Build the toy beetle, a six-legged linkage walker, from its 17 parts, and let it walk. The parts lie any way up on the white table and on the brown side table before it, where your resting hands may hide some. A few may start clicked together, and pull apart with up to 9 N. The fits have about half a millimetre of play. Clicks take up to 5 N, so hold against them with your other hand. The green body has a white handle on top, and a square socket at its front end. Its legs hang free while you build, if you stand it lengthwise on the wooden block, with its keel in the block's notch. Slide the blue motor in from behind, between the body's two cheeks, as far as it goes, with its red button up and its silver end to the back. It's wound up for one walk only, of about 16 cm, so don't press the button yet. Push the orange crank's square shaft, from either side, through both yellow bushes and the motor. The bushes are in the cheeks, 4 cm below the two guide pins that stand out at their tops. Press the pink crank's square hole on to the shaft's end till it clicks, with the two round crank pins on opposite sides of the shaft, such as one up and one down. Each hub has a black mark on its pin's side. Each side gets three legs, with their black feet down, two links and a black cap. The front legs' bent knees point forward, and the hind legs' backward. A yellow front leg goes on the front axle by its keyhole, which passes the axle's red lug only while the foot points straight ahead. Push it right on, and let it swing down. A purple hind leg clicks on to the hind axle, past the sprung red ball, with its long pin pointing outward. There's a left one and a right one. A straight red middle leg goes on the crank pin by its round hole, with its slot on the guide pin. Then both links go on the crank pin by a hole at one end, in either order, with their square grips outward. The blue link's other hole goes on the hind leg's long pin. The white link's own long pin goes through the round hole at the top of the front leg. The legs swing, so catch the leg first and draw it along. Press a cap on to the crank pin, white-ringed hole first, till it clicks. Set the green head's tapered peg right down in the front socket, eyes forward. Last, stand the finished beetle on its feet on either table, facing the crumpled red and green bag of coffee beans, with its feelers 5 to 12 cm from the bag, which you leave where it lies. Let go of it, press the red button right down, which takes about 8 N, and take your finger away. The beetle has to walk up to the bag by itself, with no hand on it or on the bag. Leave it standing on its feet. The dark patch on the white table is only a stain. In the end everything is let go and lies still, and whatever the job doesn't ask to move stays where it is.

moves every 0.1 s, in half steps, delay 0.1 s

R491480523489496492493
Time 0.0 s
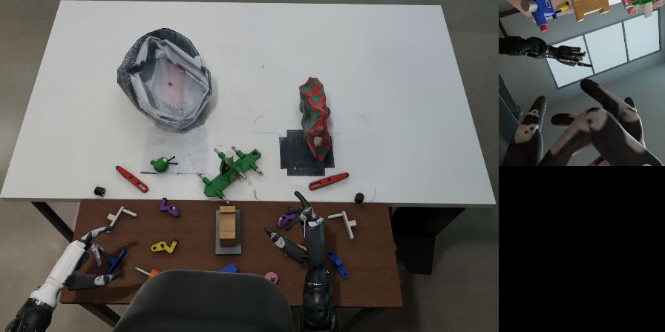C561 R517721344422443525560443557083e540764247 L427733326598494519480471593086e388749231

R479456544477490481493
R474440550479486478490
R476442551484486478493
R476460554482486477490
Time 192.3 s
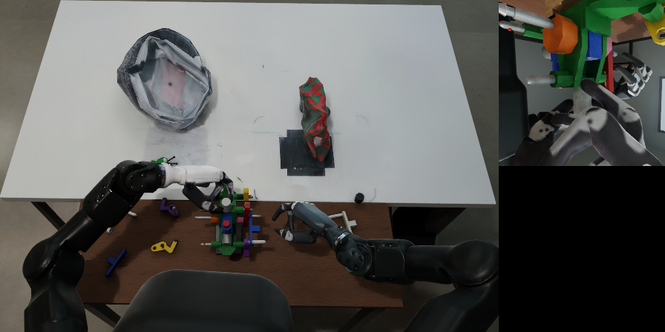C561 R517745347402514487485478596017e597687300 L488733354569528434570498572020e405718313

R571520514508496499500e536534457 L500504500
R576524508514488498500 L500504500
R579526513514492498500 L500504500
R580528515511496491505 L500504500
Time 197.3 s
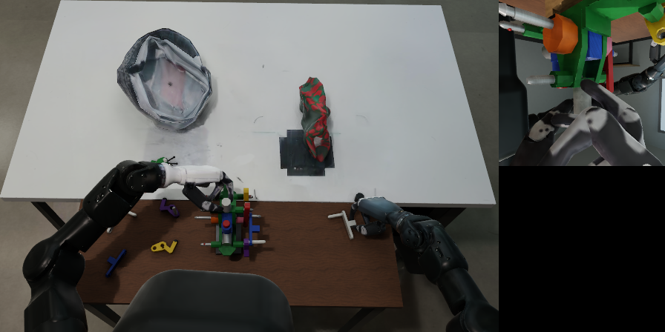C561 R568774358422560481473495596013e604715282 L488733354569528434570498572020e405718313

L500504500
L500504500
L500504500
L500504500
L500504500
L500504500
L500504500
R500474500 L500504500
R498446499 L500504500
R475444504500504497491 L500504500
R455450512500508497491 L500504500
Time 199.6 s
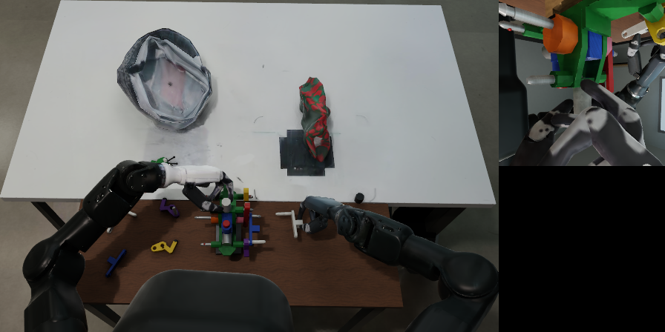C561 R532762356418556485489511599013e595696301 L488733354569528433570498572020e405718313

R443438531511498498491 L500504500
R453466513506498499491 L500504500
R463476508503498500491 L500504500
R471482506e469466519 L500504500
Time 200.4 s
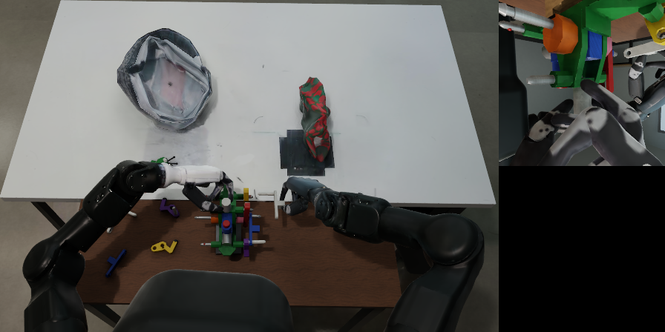C561 R520751362418557489492507599013e583678311 L488733354569528433570498572020e405718313

R483494503500502500491e473470513 L500504500
R486494502e471464513 L500504500
R488486506 L500504500
R489482509506496499491 L500504500
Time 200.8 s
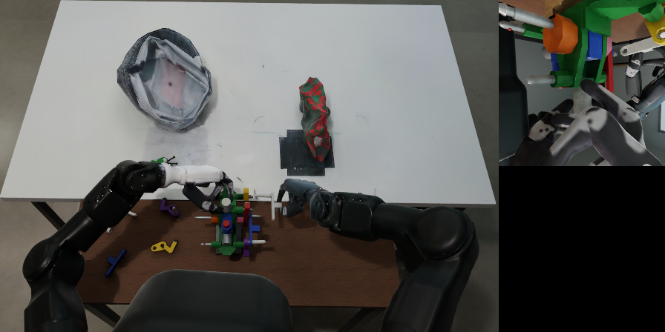C561 R518751361418557489493509599013e580675313 L488733354569528433570498572020e405718313

R498492503 L500504500
R499496502 L500504500
L500504500
L500504500
L500504500
L500504500
L500504500
L500504500
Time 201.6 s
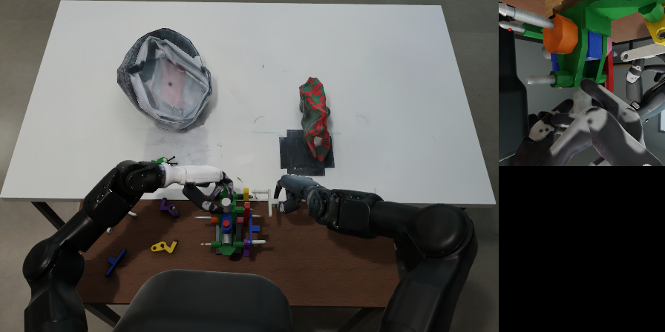C561 R517749362418557489492507599013e579674313 L488733354569528433570498572020e405718313

R494500501 L500504500
R490500500 L500504500
R490498500 L500504500
R494498501e489488505 L500504500
Re490488503 L500504500
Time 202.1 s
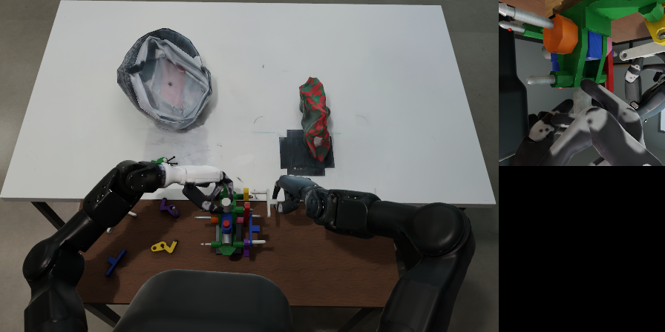C561 R516750362419557489492507599013e578673314 L488733354569528433570498572020e405718313

R496494502 L500504500
R495494504 L500504500
R496498502 L500504500
L500504500
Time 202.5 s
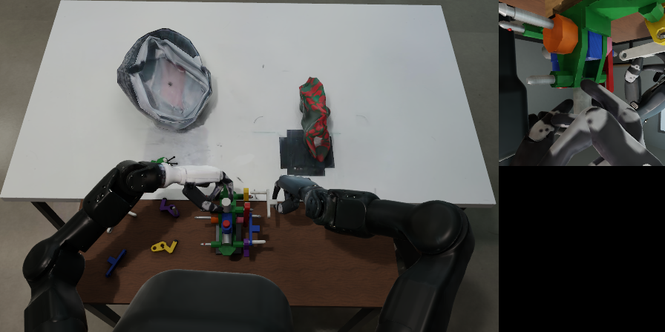C561 R516750362419558489492507599013e577672314 L488733354569528433570498572020e405718313

L500504500
L500504500
L500504500
R499498502 L500504500
R496498502 L500504500
R492498501 L500504500
R490498500e474474509 L500504500
R490500500e469468509 L500504500
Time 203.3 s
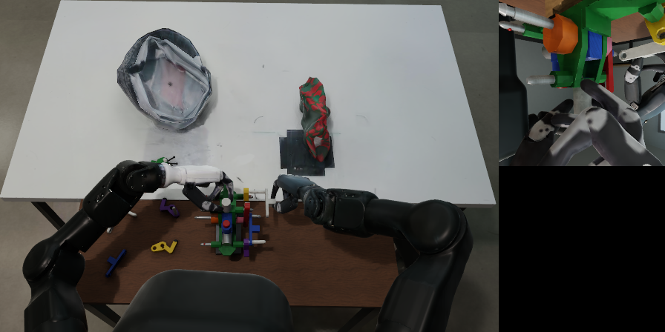C561 R515750362418557489492508599013e576672314 L488733354569528433570498572020e405718313

R485492504 L500504500
R480490503 L500504500
R488500499 L500504500
R494502498e479484505 L500504500
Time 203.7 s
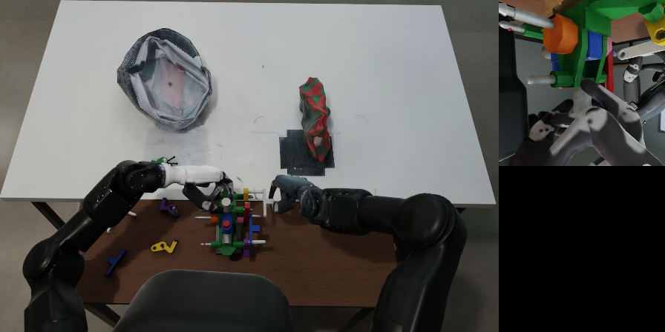C561 R513750362419557490492507599013e572668316 L488733354569528433570498572020e405718313

R497502498e479484505 L500504500
R496498499 L500504500
R496498499 L500504500
L500504500
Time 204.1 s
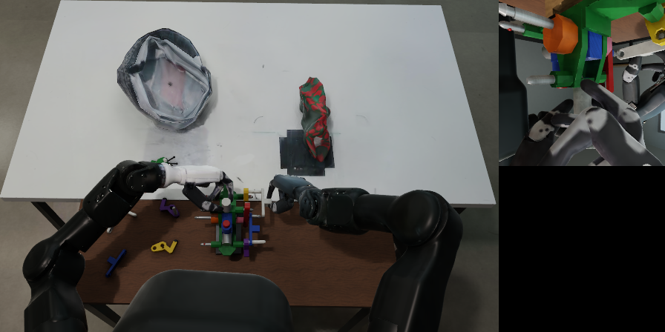C561 R512750362418557490492506599013e570667316 L488733354569528433570498572020e405718313

L500504500
L500504500
L500504500
L500504500
R501500496 L500504500
R499498492 L500504500
R500498493 L500504500
Re493488500 L500504500
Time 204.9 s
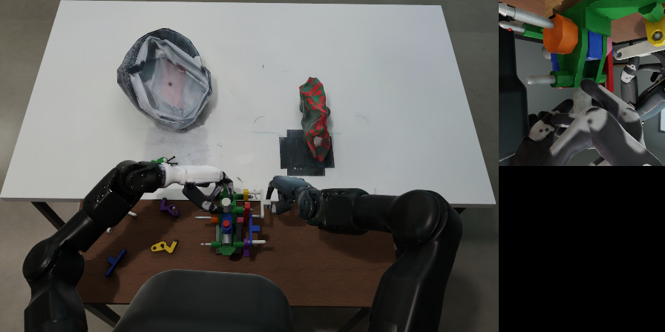C561 R512750361419557489491507599013e569666316 L488733354569528433570498572020e405718313

Re492490501 L500504500
L500504500
L500504500
L500504500
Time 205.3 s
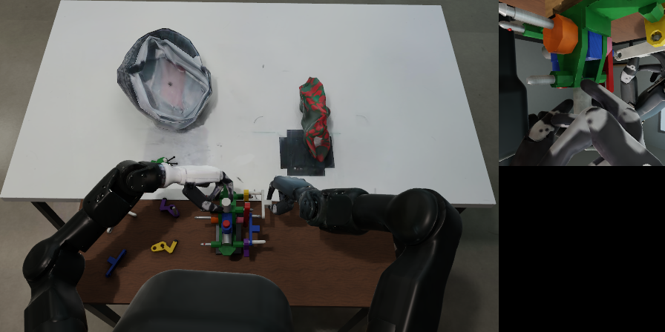C561 R512750361419557489492507599013e569665316 L488733354569528433570498572020e405718313

L500504500
L500504500
R497500498 L500504500
R495500497 L500504500
R492500497 L500504500
R491500499e478486504 L500504500
R491502499e474486506 L500504500
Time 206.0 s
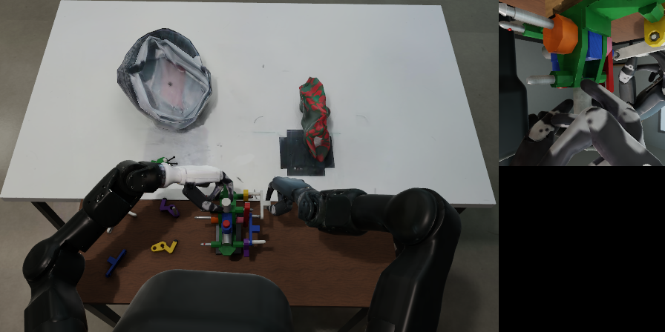C561 R512750361418557490492507599013e568665316 L488733354569528433570498572020e405718313

R487502498 L500504500
R488500499 L500504500
R496502499 L500504500
L500504500
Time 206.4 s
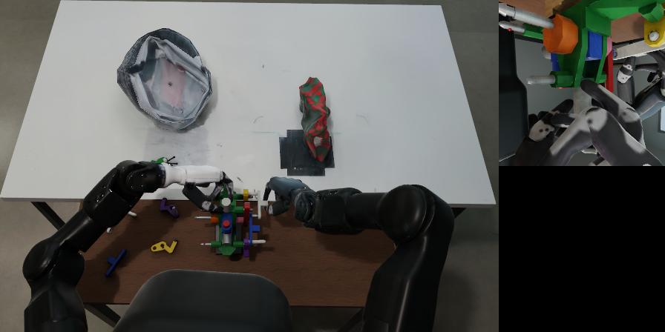C561 R510750361419557490492506599013e565663317 L488733354569528433570498572020e405718313

L500504500
L500504500
L500504500
L500504500
L500504500
L500504500
R497498498501504498491 L500504500
R494498498502508494491 L500504500
R491500496502504501491 L500504500
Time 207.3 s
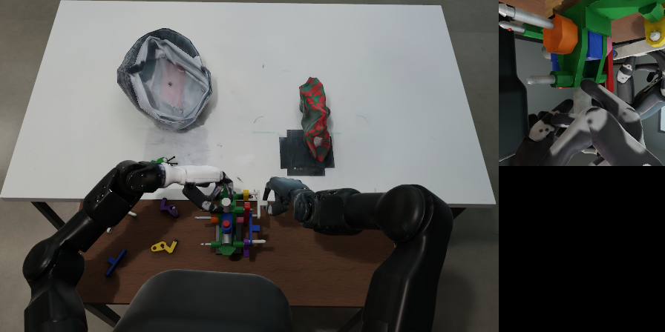C561 R510750361419558492494506600013e564663317 L488733354569528433570498572020e405718313

R488502496500498510491e497502500 L500504500
R493502500500494510491e502504501 L500504500
R492498504501488506491 L500504500
R490496503501488498491 L500504500
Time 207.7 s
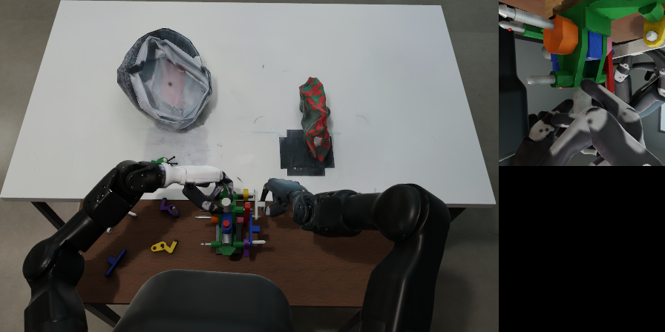C561 R509750360417555491492505600013e563663318 L488733354569528433570498572020e405718313

R487496501502492494491 L500504500
R484496498503498490491 L500504500
R483496496501504488491 L500504500
R486498495500504497491 L500504500
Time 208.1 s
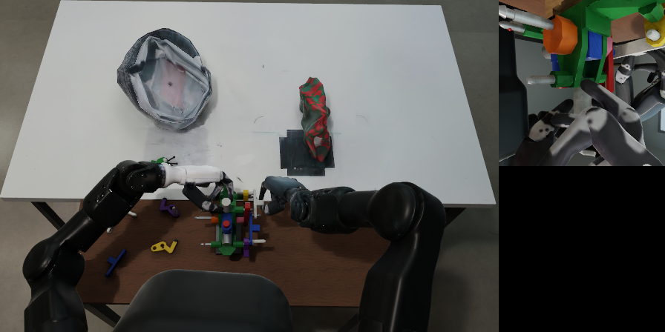C561 R508750361420559490491505599013e561662318 L488733354569528433570498572020e405718313

R491498496500500507491 L500504500
R498500499500500507491 L500504500
L500504500
L500504500
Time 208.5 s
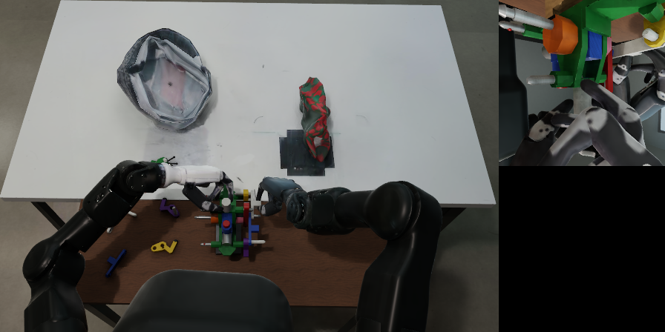C561 R506750361419558490492505600013e560662318 L488733354569528433570498572020e405718313

L500504500
L500504500
L500504500
L500504500
L500504500
R500500500 L500504500
R500500500499500502491 L500504500
R500500500499500502523 L500504500
